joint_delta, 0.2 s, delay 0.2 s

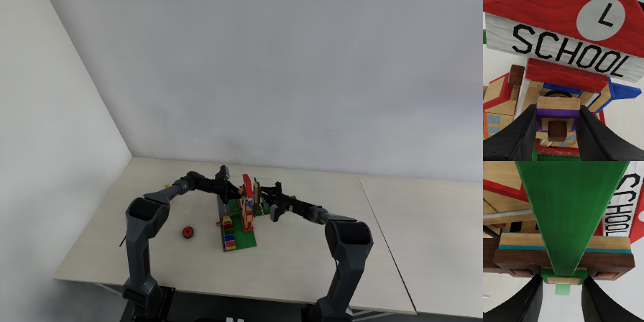R joints 5 114 -54 -68 -62 -47, 419 -80 180, 49 85 -20, 26 7 96, 30. L joints -12 118 -78 -75 62 94, 394 32 186, 11 -87 -48, -93 -26 25, 31. Camera -93 -7 906, 69 4 -72, 10 -99 3

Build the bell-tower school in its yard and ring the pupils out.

R500516488504486495470 L500500500500500500469
